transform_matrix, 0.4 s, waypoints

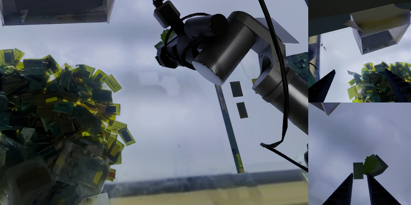R 521 -101 34, 46 12 -88, 52 -84 16, 30. L 445 320 227, 81 -21 -55, -27 -96 -3, 103. Camera 159 193 847, 26 -27 -93, -15 -96 24
right matrix: 0.717 0.520 0.464 0.521 0.532 -0.839 0.116 -0.101 0.450 0.164 -0.878 0.034; gripper: 0.030
left matrix: 0.520 -0.274 0.809 0.445 -0.178 -0.961 -0.212 0.320 0.835 -0.034 -0.549 0.227; gripper: 0.103

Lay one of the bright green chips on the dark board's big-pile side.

right matrix: 0.728 0.525 0.440 0.523 0.523 -0.841 0.138 -0.100 0.443 0.130 -0.887 0.014; gripper: 0.029
